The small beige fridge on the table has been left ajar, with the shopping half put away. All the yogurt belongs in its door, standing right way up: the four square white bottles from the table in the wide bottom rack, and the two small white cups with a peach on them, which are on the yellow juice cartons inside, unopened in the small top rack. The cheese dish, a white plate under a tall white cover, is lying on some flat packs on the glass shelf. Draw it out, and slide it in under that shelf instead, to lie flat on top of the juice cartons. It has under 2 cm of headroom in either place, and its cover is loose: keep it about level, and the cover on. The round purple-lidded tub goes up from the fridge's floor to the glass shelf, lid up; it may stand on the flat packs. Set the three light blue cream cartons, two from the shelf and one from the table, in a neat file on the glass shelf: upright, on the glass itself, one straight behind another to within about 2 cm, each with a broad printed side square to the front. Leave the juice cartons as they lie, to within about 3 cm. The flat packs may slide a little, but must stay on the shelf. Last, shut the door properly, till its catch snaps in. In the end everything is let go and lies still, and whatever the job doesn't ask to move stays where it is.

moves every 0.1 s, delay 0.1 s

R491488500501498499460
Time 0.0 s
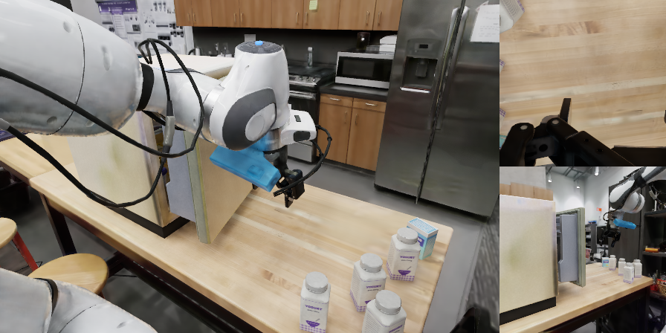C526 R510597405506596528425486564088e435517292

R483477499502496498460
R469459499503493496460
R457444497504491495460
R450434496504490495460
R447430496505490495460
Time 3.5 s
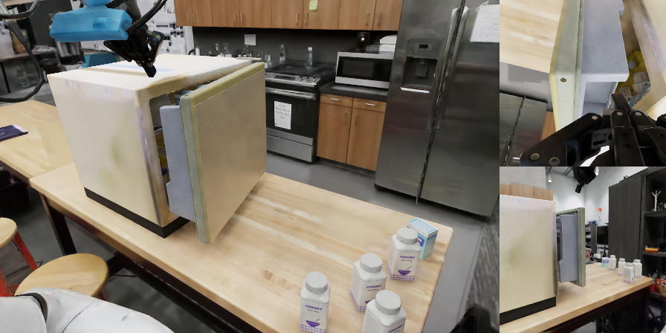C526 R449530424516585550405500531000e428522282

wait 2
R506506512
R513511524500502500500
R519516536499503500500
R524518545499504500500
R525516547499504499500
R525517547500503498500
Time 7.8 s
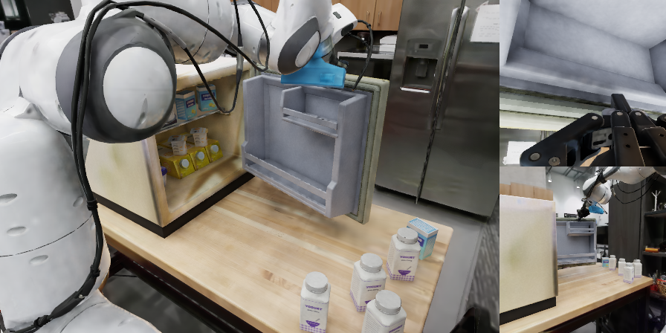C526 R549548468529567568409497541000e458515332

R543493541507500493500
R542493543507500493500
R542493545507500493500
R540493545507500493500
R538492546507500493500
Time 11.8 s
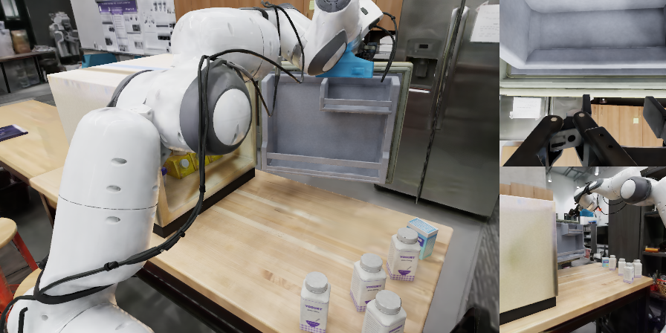C526 R573538494536548580409499541059e475530357

R474527444497490500500
R477525451497492499500
R476525450497491499500
R474527449497490499500
R473530446497489499500
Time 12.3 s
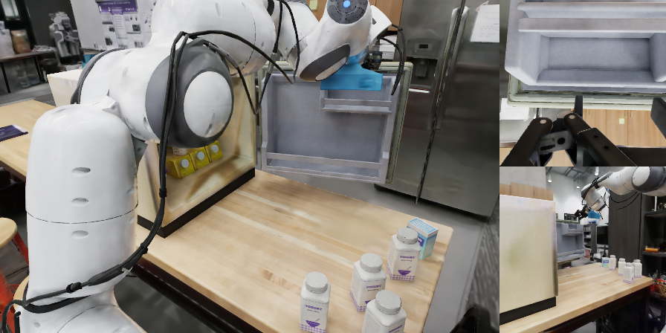C526 R571543482530548583406500534067e471523347

R475526453497490499500
R474526452497490499500
R472526451498489499500
R471529447498488500500
R474525454498490500500
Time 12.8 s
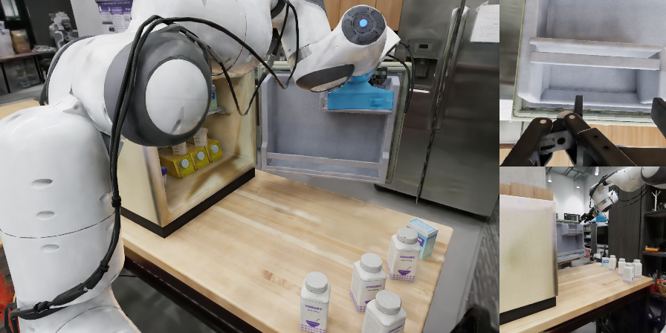C526 R568551467522548585403502525067e466518338

R474524452499490500500
R473524451499490500500
R472527447499489500500
R474523453499491500500
R473523452499491500500
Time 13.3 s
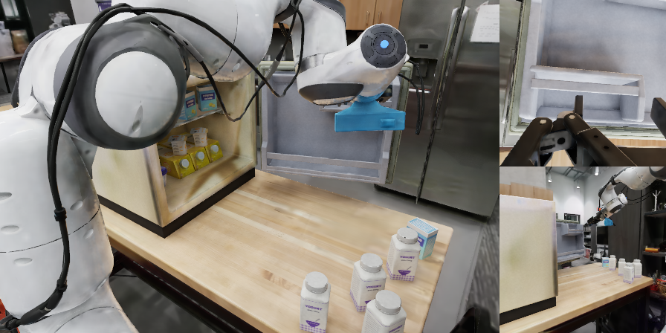C526 R565559454515549586401502515067e462515331

R471523452499492500500
R470525448499491500500
R472521455500493501500
R472521454500493501500
R470522453499494501500
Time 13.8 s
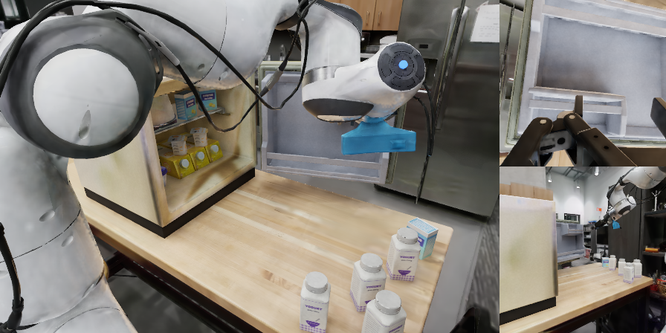C526 R562566440509551586400503508067e457514324

R468524450499494501500
R470520457499495501500
R469521455498495501500
R468522453497495501500
R466526448496495501500
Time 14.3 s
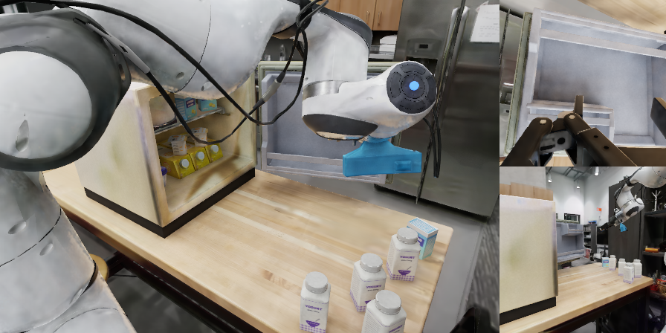C526 R559572428506553585400503506067e453513319

R468522455497496501500
R467523454496497501500
R465523452495497501500
R463526448494498502500
R465522456496498502500
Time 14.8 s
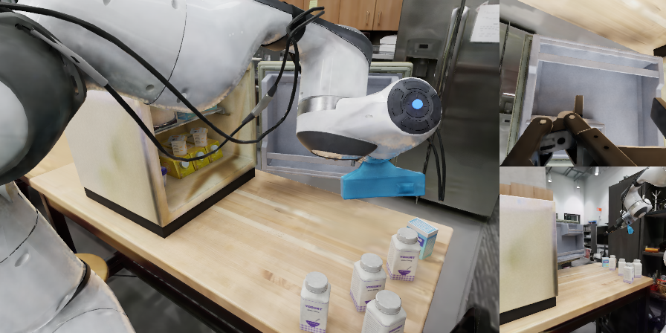C526 R555578415506557582400503505067e447513313

R464522455495499503500
R462523454494500503500
R460525450493501503500
R463521458495501504500
R462522457495502504500
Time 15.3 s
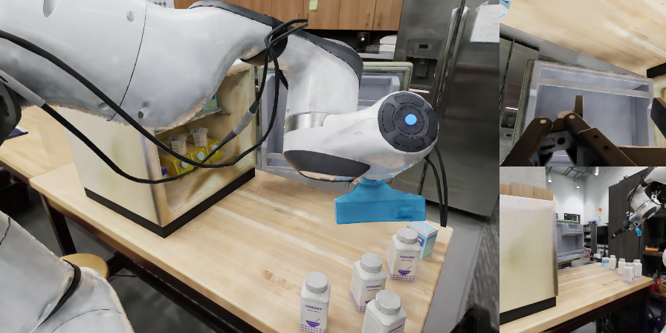C526 R550584401507562578400503507067e439513307

R462523456494503504500
R460526452492505504500
R463522460494504504500
R462522459493505503500
R462524458492505503500
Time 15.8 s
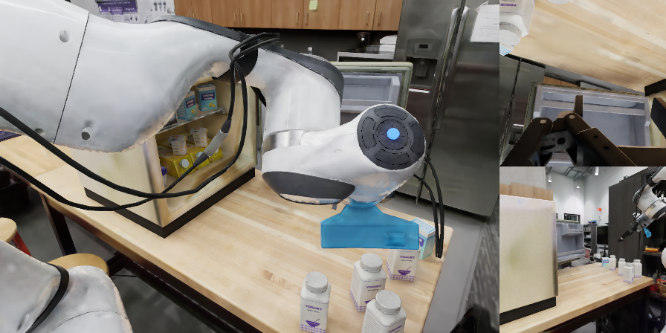C526 R544590388510568573401501513067e429516302

R461527454491506503500
R464524462493505503500
R463525462493505503500
R462527461493505504500
R460530457491506504500
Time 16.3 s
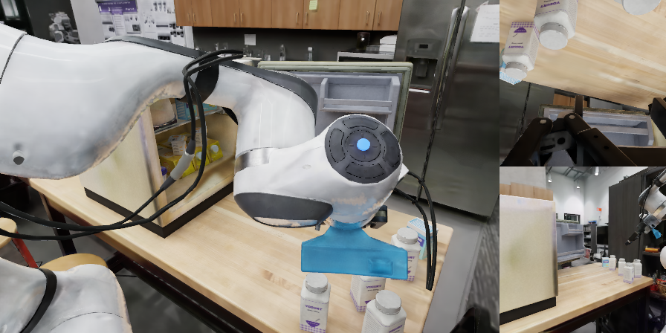C526 R539594376514573566402501519067e419519299

R463526464493505504500
R465534470494504503500
R467540477494503503500
R470545480494503503500
R474544482494503503500
